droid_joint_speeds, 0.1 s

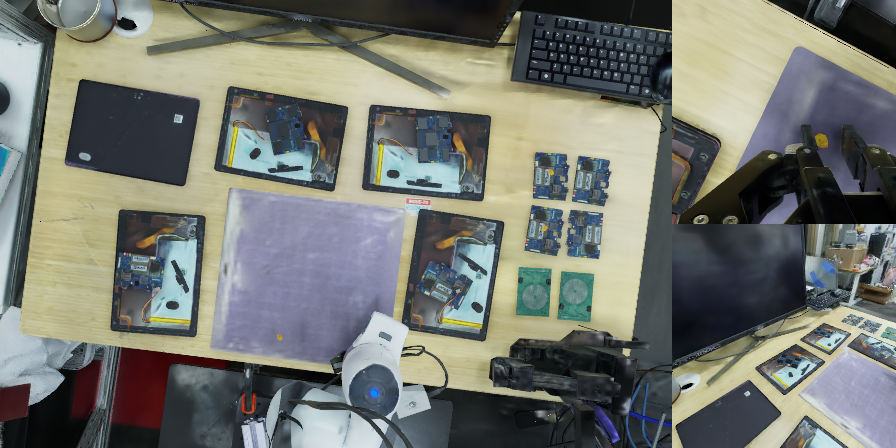R joints -13 2 -4 -171 -6 171 -39, 284 -93 23, -6 -3 -100, -44 90 0, 25. Camera 522 1 1103, -1 0 -100, 13 -99 0

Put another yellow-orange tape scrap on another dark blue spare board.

[0.03, 0.13, -0.03, 0.03, -0.01, 0.10, 0.01, 0.71]
